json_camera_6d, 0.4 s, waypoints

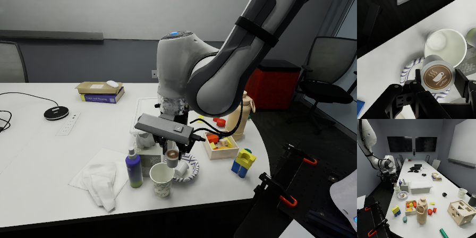R -19 110 551, -5 82 57, -92 -26 29, 50. Camera 605, 4 -82 -57
{"arm": {"position": [-0.019, 0.110, 0.551], "rotation": [-0.384, 0.510, -0.770, -0.922, -0.256, 0.290], "gripper": 0.050}}

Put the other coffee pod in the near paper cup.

{"arm": {"position": [-0.056, 0.139, 0.570], "rotation": [-0.394, 0.516, -0.761, -0.918, -0.259, 0.299], "gripper": 0.010}}
